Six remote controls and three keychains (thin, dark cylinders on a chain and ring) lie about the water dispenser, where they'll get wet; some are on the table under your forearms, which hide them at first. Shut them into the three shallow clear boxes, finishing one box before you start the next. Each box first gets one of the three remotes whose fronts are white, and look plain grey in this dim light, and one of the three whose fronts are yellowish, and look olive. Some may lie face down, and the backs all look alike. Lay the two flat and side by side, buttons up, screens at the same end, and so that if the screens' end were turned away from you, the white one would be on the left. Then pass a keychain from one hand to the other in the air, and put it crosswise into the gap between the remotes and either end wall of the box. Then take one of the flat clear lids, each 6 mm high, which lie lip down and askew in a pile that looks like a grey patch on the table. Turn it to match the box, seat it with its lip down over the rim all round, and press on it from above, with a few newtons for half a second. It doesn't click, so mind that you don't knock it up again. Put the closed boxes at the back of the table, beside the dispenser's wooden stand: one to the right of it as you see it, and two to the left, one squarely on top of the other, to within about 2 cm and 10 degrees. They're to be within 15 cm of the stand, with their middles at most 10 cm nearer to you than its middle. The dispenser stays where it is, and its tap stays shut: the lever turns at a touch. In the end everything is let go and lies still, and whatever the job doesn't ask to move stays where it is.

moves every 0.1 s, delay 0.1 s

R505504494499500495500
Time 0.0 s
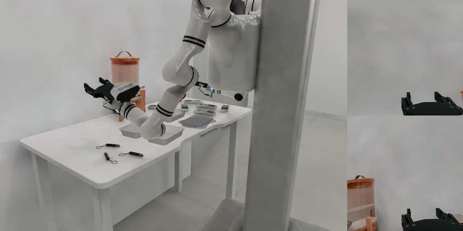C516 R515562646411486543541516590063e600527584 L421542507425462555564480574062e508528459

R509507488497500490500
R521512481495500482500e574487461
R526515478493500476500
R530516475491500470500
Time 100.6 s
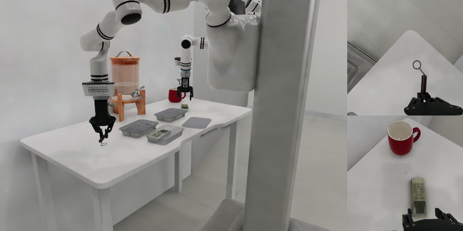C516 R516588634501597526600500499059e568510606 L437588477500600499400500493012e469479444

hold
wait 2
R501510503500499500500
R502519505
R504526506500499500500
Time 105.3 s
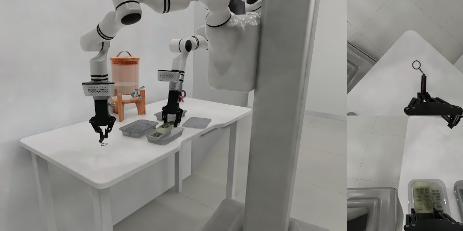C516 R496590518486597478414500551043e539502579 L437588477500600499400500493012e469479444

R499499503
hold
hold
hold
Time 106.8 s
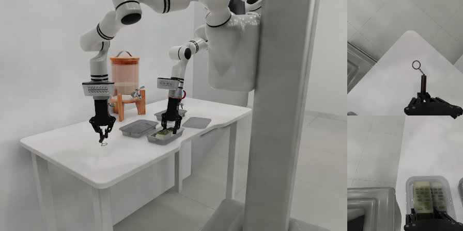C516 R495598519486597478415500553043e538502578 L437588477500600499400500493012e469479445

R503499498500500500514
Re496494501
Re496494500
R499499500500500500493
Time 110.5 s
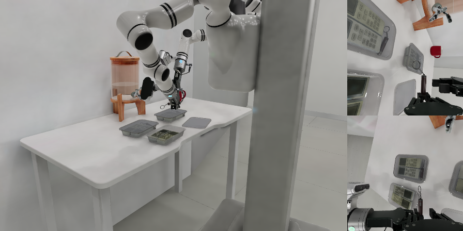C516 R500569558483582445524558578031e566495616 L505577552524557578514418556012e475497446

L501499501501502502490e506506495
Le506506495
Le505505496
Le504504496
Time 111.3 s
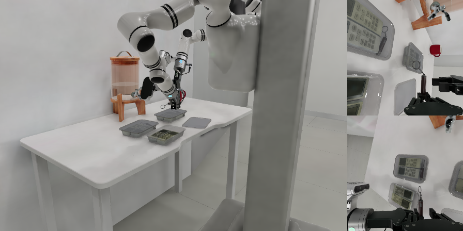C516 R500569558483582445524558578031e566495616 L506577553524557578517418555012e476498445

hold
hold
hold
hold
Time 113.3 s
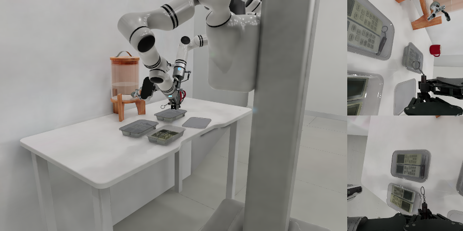C516 R499578552484582445529557577011e563500612 L506577553524557578517418555012e476498445

hold
hold
L500500500500500500516
L500500500500500500516
L500500500500500500512
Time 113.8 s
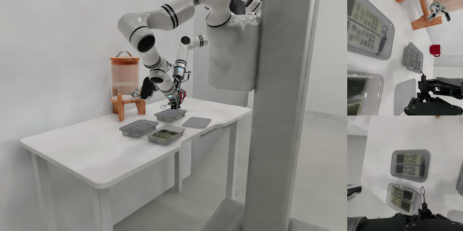C516 R499578552484582445529557577011e563500612 L506577553524557578517418555024e476498445

hold
hold
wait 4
L497494491
L495487482
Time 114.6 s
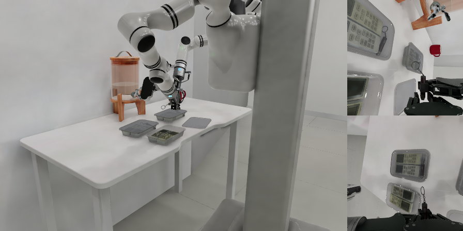C516 R499578552484582445529557577011e562500612 L505575552525557579516418554026e477496442

R500504493504502499490 L490483467500500501537
R501508487507504498490 L488480456500500501537
R502513476512504498490 L487489443499500500524
R502517469516507498490 L489498436498500500506
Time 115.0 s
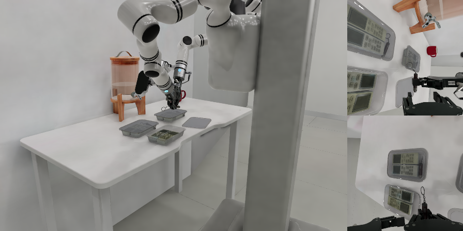C516 R500583547483590459541544580011e556499607 L500567533524556579519417553062e486489426

R502516462517505499490 L491504436498498499500
R502516462517505498490 L492504440
R503513469514503498490 L494503454498499498500e520486482
R503511475510501499490 L496502466e510488490
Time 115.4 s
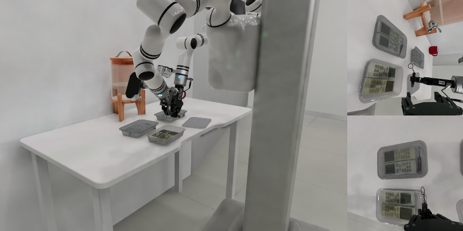C516 R500589535483597480550526583011e545499596 L497568512524557579518418554062e497484414

R502507489506501499490 L498500484
R502502495 L499502494
hold
hold
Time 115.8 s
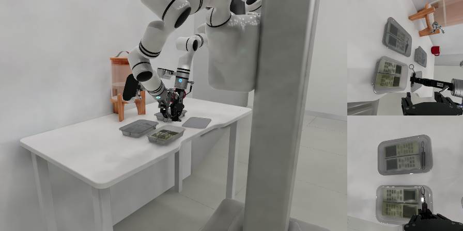C516 R501590533484597484551522583011e542500590 L496568509524557578518418555062e498483413

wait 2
R502507499
R505514498500501500490
R506518498
R503519499
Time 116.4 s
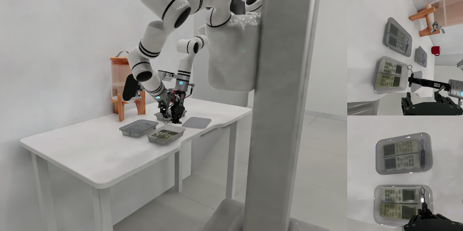C516 R502594532484597484551522583011e543502590 L496568509524557578518418555062e498483413

R501515500
R501511499e497497499
R500509499e496495499
R499508501
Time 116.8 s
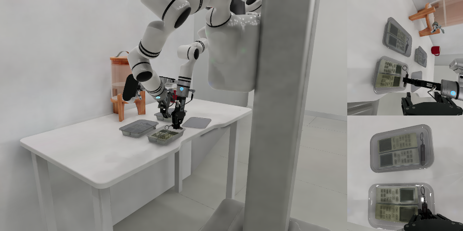C516 R502599532484597484551522583011e543503588 L496568509524557578518418555062e498483413

R500505502500500500514
R501502500500500500506
hold
hold
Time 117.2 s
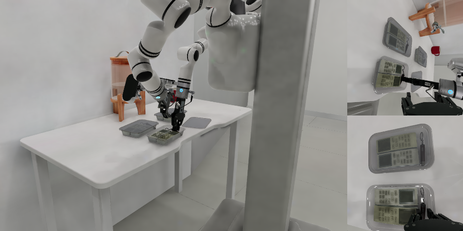C516 R502600532484597484552522583018e543503588 L496568509524557578518418555062e498483413

hold
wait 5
R500488499
R500477499
R506473517501498500540
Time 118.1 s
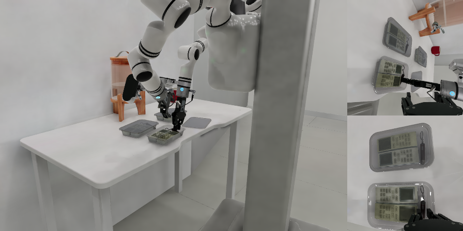C516 R503596531484597483552523583018e543501591 L496568509524557578518418555062e498483413

R515476534502496499540
R523489551503496498533 L506503509499500500500
R528500558503496498514 L511506518497500501500
R532506562503496497505 L520509532495501503500
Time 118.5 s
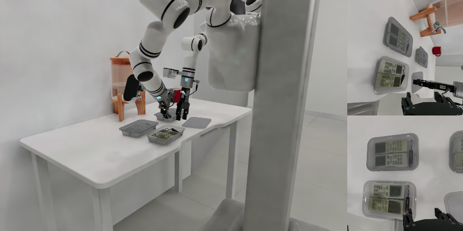C516 R512591548487598485545519587061e549495603 L499570512524559577517419557062e493483417

R531505561503496497500 L523512541494502504500
R532505562503497497500 L525512549493503505500
R532505561503497497500 L524514554491503507500
R531505558503497497500 L523513559489505510500
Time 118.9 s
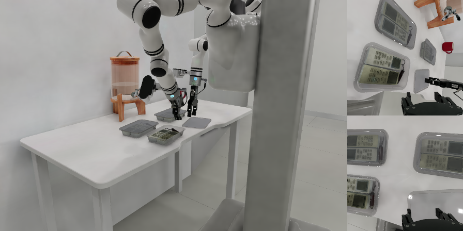C516 R525594571493599488538514591061e563490617 L508576530521569570523427565062e477485438

R529504555503497497500 L530523554482502507500e475528609
R522503543503499497500e530494512 L539532549473502506500e493520636
R516503534502500498500e525499507 L544532547469504506500e517501651
R509502516 L534525538472505508500e537486629
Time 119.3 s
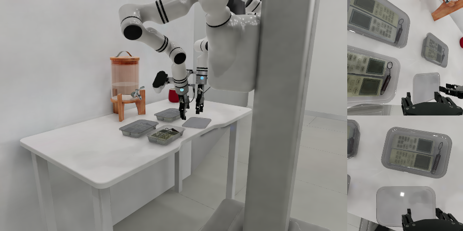C516 R534595588497599490533510594061e573486623 L517587551513589543529455584062e471489480

R503500508 L524520527475504508500
R498499502 L514516516480502506500
R499499502 L511511512486500504500e536509532
R498499502 L505507503492500503500e518513511
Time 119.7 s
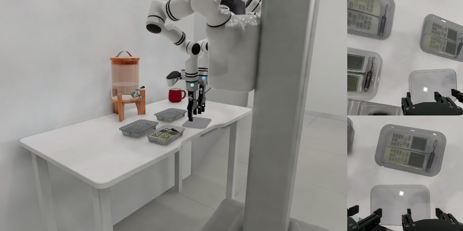C516 R535595590497600490534510593061e576486624 L523594560505599516535483592062e485485513

R499499502 L504504497
L500501498
hold
hold
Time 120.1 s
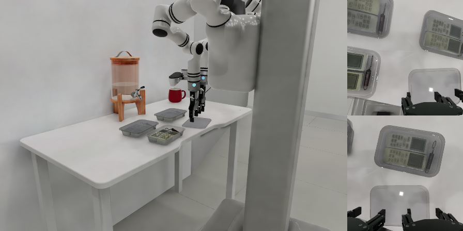C516 R535595590497600491534510593061e576486624 L524595559504599513535486593062e488488515

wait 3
R499503500 L500503500
R499506499 L500506500
R500506498 L501506500
R501507498 L500506500e500511495
R501508499 L500507500e500513494
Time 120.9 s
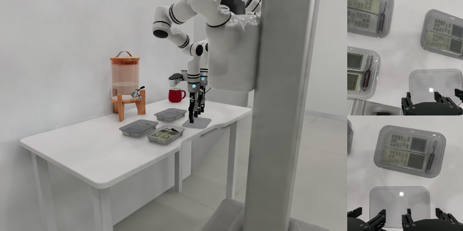C516 R535597590497600491535510593061e576487623 L524597560504599513535486592062e489490514

R501506499e504510497 L501507499
R501506499e504511497 L502506500
R501508498 L501507500501499500500
R501507498 L500506499
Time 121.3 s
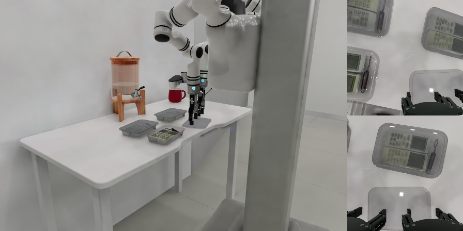C516 R535600590497600491535510593061e577490622 L524599560504599514534486593062e490493513

R500507499 L501506499
R501508499 L501507500
R501507499 L501506499e502510496
R501506499 L501506499e502510495
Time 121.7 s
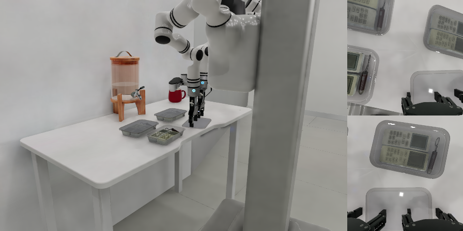C516 R535602590497600491535510593061e577492621 L523601560504599514534486593062e490495513

R501507499 L501506499
R502507499 L500505500
R501505499 L500505500
R501503499e503506498 L501503499
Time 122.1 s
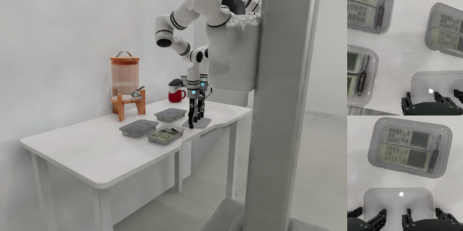C516 R535604590497600491535510593061e577493621 L523603560504599514534486593062e491497512

R501502499e503506498
R501501499
hold
hold
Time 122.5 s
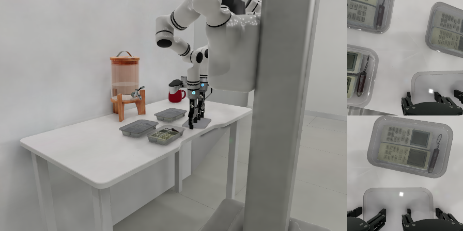C516 R535604590497600491535510593061e577495620 L523604560504599514534486593062e491497512

R499501497 L502500502
R498501494 L503500505
R498500494 L502500506
R499500494 L502500506500500499500
R499500495 L502500505
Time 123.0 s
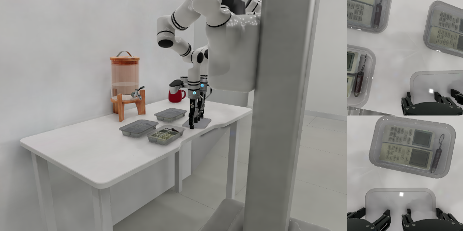C516 R534604589497600491535509593062e576495620 L524604561504599513534486593063e492497513

R499500494 L502499505
R499492494 L502491505
R499484494 L502484505
R497473495 L501473505
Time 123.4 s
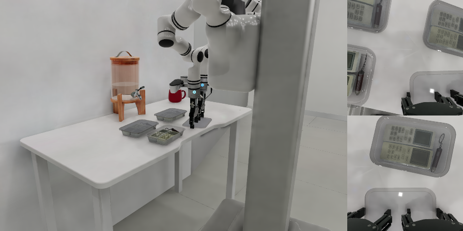C516 R535602588498600492535508593063e576493620 L525601561505599512534487593063e491495513

R496467495 L500466505
R487472484499501502500 L489472495501502500500
R479480473498502502500 L479480484501503500500
R472490462497502502500 L470490474500503500500
